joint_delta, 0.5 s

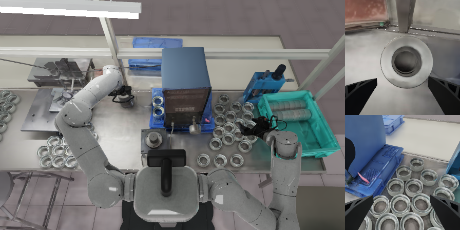R joints 44 40 -26 -119 43 50 47, 357 -413 214, 74 32 -59, 37 -93 -3, 80. L joints 153 57 -129 -67 -160 44 33, 593 286 141, 31 4 -95, 13 -99 0, 80. Camera -155 -14 1159, 51 -1 -86, 0 -100 1

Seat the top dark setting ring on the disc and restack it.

L508512505503495490498500
